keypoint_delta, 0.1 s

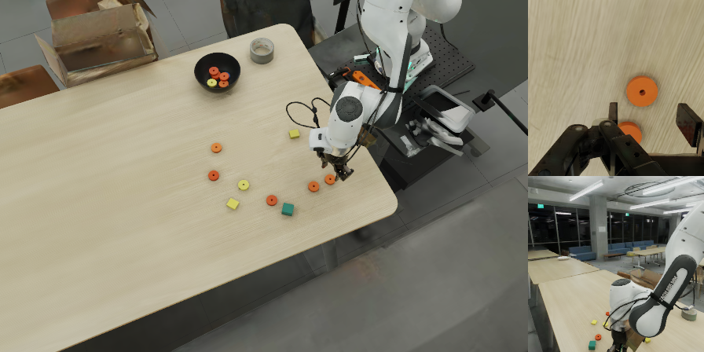R 222 1242 646, 1 100 0, 63 -1 -78, 54. Camera 1303, 0 89 45, 100 0 0

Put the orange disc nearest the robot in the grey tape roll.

R499500498500499497494500503
